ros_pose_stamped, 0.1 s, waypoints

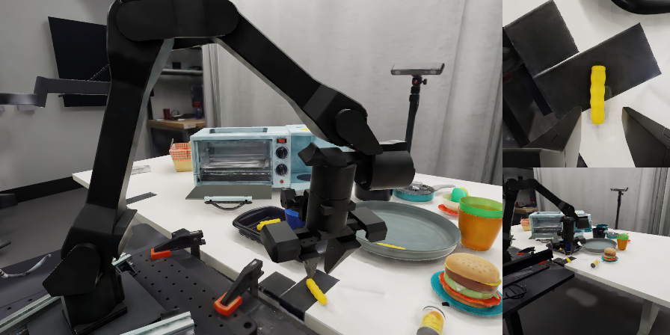R 282 -174 53, 8 15 -99, 89 -46 0, 28. Camera -71 -389 332, 67 69 -26, 71 -70 -3
pose: {position: {x: 0.2823, y: -0.1745, z: 0.0525}, orientation: {x: -0.851, y: -0.518, z: -0.072, w: 0.042}}
gripper: {position: 0.0275}

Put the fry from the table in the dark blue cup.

pose: {position: {x: 0.2823, y: -0.1745, z: 0.0485}, orientation: {x: -0.852, y: -0.517, z: -0.073, w: 0.038}}
gripper: {position: 0.0279}
